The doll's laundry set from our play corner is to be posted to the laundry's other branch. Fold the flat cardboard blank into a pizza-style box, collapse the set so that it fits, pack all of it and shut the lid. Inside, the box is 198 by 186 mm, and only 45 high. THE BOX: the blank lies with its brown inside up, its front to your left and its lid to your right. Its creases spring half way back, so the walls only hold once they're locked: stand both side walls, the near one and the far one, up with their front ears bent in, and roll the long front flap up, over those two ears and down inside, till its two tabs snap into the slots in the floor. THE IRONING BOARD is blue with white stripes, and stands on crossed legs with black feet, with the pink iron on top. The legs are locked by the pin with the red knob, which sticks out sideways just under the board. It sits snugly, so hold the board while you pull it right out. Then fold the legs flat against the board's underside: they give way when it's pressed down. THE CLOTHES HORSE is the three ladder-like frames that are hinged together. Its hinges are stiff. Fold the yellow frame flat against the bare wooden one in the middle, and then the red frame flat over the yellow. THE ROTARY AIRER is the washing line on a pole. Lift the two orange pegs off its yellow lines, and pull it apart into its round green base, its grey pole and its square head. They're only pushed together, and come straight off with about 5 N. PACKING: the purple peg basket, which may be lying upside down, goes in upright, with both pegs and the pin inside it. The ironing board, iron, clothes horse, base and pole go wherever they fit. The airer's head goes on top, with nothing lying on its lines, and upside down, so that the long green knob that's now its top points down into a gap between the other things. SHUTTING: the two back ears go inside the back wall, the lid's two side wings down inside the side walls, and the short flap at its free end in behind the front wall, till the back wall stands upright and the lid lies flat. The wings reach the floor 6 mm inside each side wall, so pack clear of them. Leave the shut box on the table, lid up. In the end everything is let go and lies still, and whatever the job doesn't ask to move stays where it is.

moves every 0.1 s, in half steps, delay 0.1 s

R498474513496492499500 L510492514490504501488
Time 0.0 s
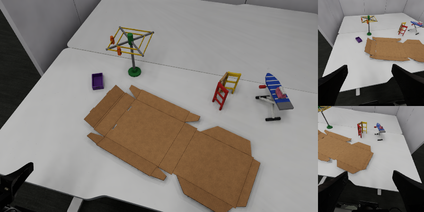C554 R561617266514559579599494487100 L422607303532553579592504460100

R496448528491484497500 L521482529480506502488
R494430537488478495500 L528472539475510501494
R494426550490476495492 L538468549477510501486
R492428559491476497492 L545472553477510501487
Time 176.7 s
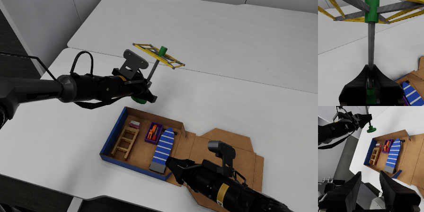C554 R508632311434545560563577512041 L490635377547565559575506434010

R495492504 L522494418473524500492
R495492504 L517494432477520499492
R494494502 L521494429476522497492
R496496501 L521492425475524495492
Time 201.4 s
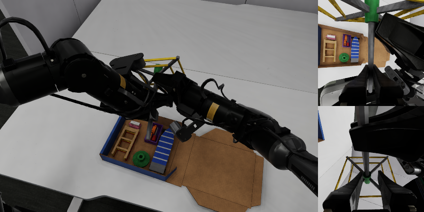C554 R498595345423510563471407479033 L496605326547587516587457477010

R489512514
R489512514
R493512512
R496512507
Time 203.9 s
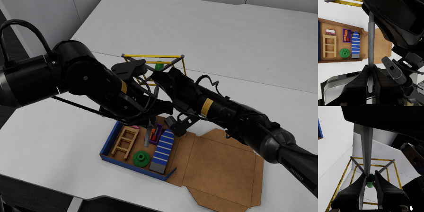C554 R496597350425510565470407480019 L495606322544589510588460476010

R522496518499514498490 L487524485490494509492
R522494518499510498490 L486520488490496509492
R520494517501508496490 L483518491492500509492
R520494517501506496490 L483516491492500509492
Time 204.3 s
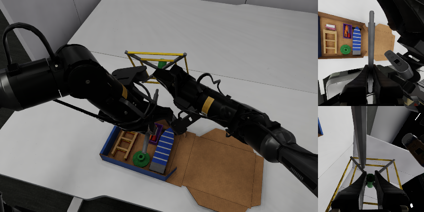C554 R498596351427510568470406481019 L494609319541591507589461476010

R517498516499506496490 L488514493494498508492
R517500516497508497490 L491512497495496506492
R515504516497508497490 L493510498497494505492
R515504516497506497490 L491510498497494505492
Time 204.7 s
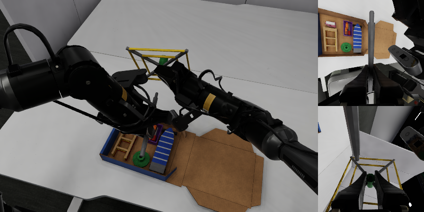C554 R499595353428509568470407481019 L493609318540592505589463475010

R515504514497506497490 L492510500497494505492
R514504512497506497490 L490510503497496505492
R514504511499506496490 L490510503499496504492
R514504511499506496490 L491508505499496504492
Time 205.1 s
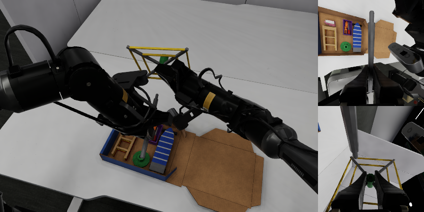C554 R499595353428509568470406481019 L494610317540592504590463476010

R514504511499506496490 L491508505
R511504507 L493504504
R507504504 L495504504
R502502501 L497502503
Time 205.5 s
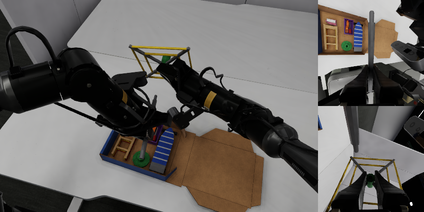C554 R500595354429511570468407483019 L493610317538592504590463477010

hold
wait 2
R506506500493502506490 L493528512500502506492
R513512500484504511490 L487554525498504513492
R517518501477506515490 L481574535499506519492
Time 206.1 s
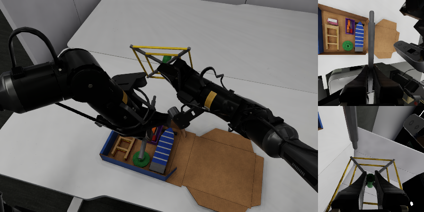C554 R501596355430511571469406484019 L492613318536593503591466478010

R515518500479504515490 L488554529502506514492
R514520498479504515490 L490552530503508511492
R514522498477504515490 L492558536503508511492
R516526497474504518490 L489570541503510516492
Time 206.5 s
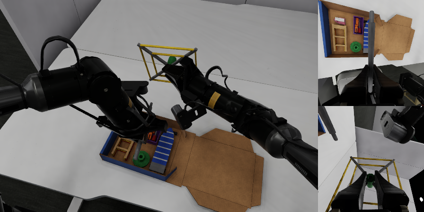C554 R503597355431513572475404493019 L489622321526596501594475476010

R511520497479504515490 L493554533503508511492
R511522497479504513490 L491554534503508511492
R511524497477504515490 L490558536502508512492
R514526498474504516490 L487570541503510516492
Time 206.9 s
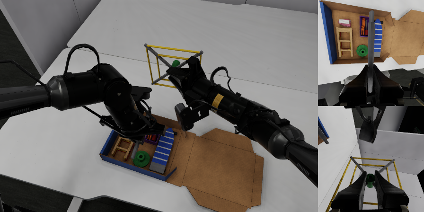C554 R506600356433516572483402506019 L486634327516599499595484472010

R511522497479504513490 L491554532503508511492
R511524497479504515490 L491554532503508511492
R514526498477504515490 L491560534503508511492
R516528499474506518490 L489572539502508514492
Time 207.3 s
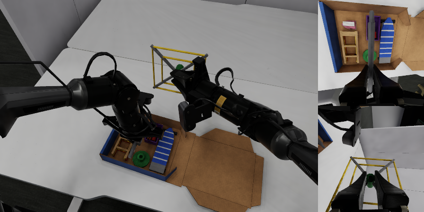C554 R508602356433518572489402515019 L484643331508600498595492468010

R510522497479504515490 L495550533503506510492
R511524495475504516490 L500552527503506503492
R515528495472504519490 L507558523504504501492
R516528497474504516490 L510554520506504498492
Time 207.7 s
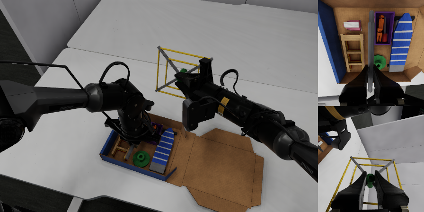C554 R511605356435522572499404528019 L481656335498600497594501465010

R518532497470506519490 L506556513
R518534497466506525490 L505556509
R522538496461508528490 L507538508
R524538495459508529490 L506518507
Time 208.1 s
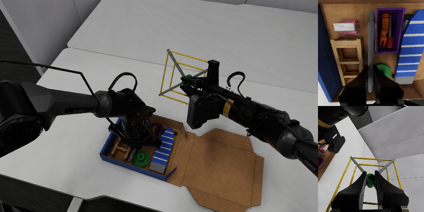C554 R515610357436527572511410543019 L481665336497600498593502464010

R521536494459508529490 L506504507
R521536494459508531490 L506500507
R521534494461508530490 L506500507
R522534496461506530490 L506500507
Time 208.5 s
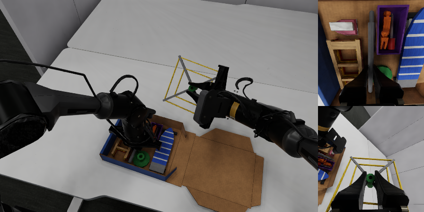C554 R521616357437533570527425560019 L481667336497600498593502464010

R520532496461506530490 L506500507
R520530496461506530490 L504500507
R520528496461508530490 L504502505
R520526496461508530490
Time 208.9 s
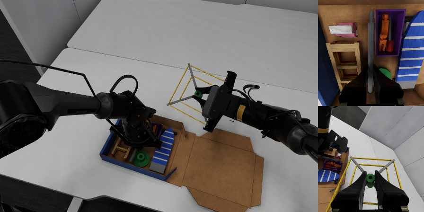C554 R525621357436538567539442571019 L482667337499600499593501464010

R520528498461508530490 L497500497
R520528498461508530490 L497500497
R511518497475504520490 L497500497
R509516495477502520490 L497500497
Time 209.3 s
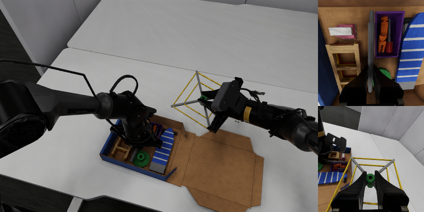C554 R530627357434542562553468578019 L482667337500600500593500464010

R509514495479502519490
R509514495477504520490
R505508496483502513490
R503506497487500512490
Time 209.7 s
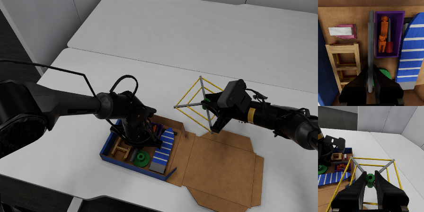C554 R533630357433544559558482579019 L482667337500600500593500464010

R503508497487500512490
R503510497483500513490
R505510496483502513490
R505508494485502513490
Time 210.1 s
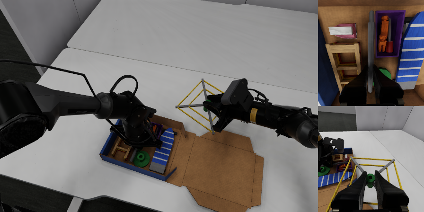C554 R534632358432545557561491579019 L482667337499600500593500464010

R501506496490500509490
R496502495494498508490
R494498495497496505490
R493496496
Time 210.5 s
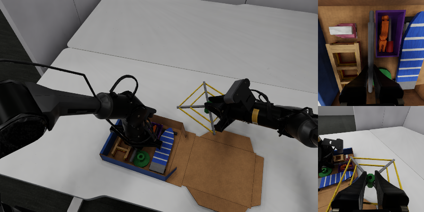C554 R536633358431546556562497578019 L482667337499600500593500464010

R493496496
R494498495
R495498497
R498500499
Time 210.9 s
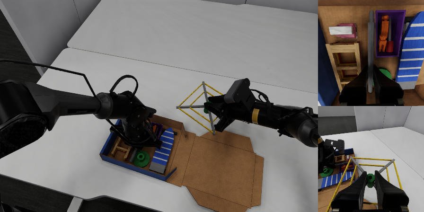C554 R535633357430545555561498579019 L482667337499600500593500464010

R498500499
hold
hold
L496500501500500500514
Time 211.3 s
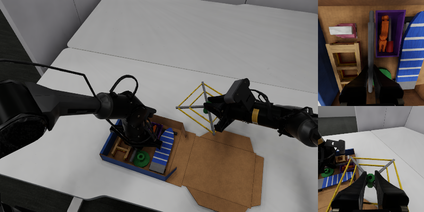C554 R535633357429545555561499579019 L482667337499600500593500464010

L494500500500500500509
L494500500500500500505
L496500499
R472506490500494500490 L496476499
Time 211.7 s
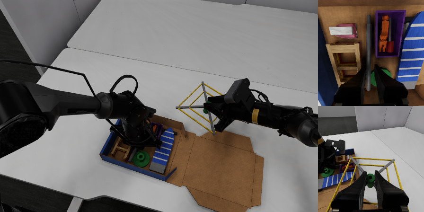C554 R535633357429545555561499579019 L482667337499600500593500463018

R446512479500486500490 L496454499
R431518471500482500490 L496440499
R419520466500480500490 L495430504
R417522466500480500490 L492426509505498496500
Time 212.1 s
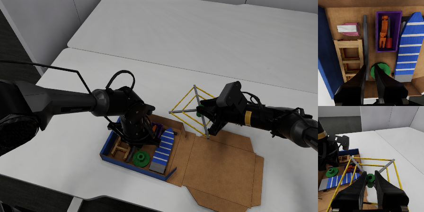C554 R528634354426545550556499583019 L480661336498600499593501463018

R422520469500480500490 L490428509505498496500
R422520469500480500490 L474442516511498495500
R421522467501480502490 L457454523517496493500
R423520467501480502490 L445466527521496492500
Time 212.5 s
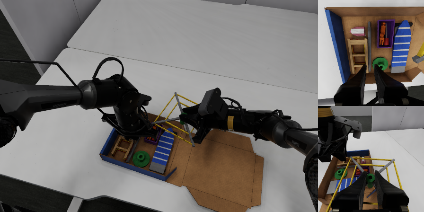C554 R516637350421545542547499588019 L479652337500600501593501464018

R423520467501480502490 L438472531524496491500
R423518467500480500490 L434472538528498490500
R423520467500480500490 L431470541530498489500
R448512478502488499490 L455478530522498491500
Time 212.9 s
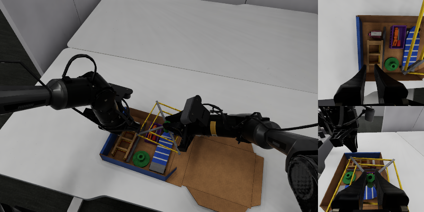C554 R502641343416545531535500594019 L466646342503599513594502467018

R453512483502490501490 L455478530522498491500
R451514483502488501490 L447476532526498488500
R447520482502486499490 L432470539530498487500
R459514487502490499490 L455478530522498491500
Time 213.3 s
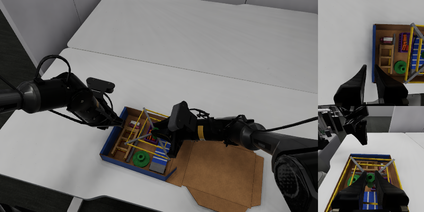C554 R494643339414545525528500596019 L456643346506597525595502469018

R473514493502494501490 L455476530522500491500
R487516500 L447474532526498490500
R492520502 L438470535528498490500
R494514502 L454476528522498491500
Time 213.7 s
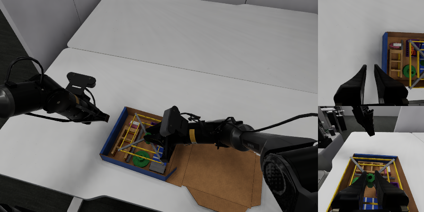C554 R489647338413545521524500597019 L446640350509593536596502471018

R496514501 L464476525521500492500
R496514501 L469478522518500490500
R496516499 L471480521518498490500
R498514499 L477482520516498491500
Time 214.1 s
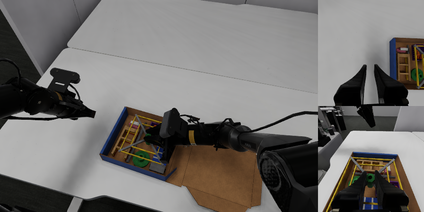C554 R489649338413545522524500597019 L439637353511589544596502471018

R498510499 L482484516515498494500
R498508499 L486486515513498494500
R497508497 L488486514511498495500
R497508497 L489486514510498493500
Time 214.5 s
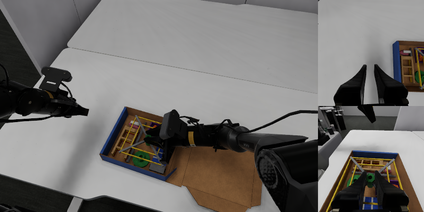C554 R489651338413545522524499597019 L434636355513586549596502472018

R497508497 L489486512510498493500
R497508497 L489486512510498493500
R497506497 L495488510509498495500
R497502497 L498490509507498496500
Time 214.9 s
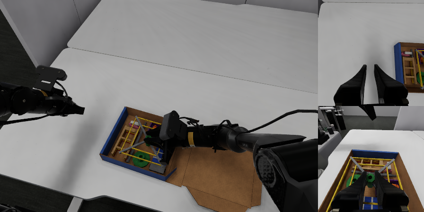C554 R489652338413545522524499597019 L432635356514585551596501472018

R497502497 L502490508507498496500
R497500497 L502490506505498496500
L502492506505498496500
L502492506505498496500
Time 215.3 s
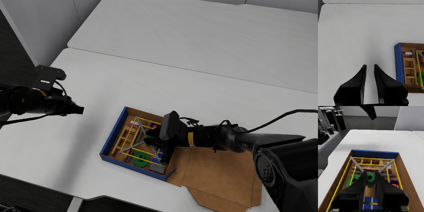C554 R489652338413544522524499597019 L431635357514584552596501472018

L502494506505498496500
L501496504
hold
hold
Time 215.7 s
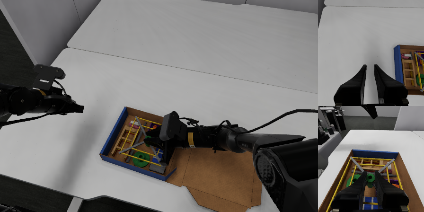C554 R489652338413544522524499597019 L432634357515583554596501473018

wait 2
R499506498
R499508496
R499516496
R498520499
R498522501
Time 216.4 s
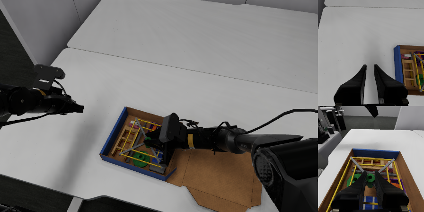C554 R489653337413544522524499597019 L432634357515583554596500473018

R500514500
R501512502
R501512502
R501514502
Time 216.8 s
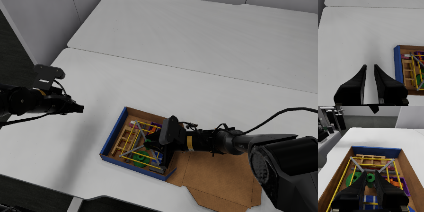C554 R488657337413545522524500597019 L432634357515583554596500473018

R501514502
R501508502
R501504502
hold
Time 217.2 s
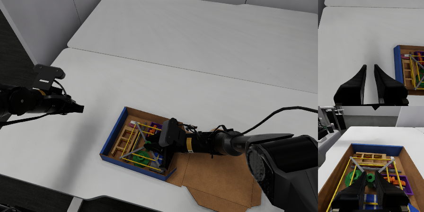C554 R488659337413545522524500597019 L432634357515583554596500473018

hold
hold
hold
R501498502502500499514
R501498502502500499510
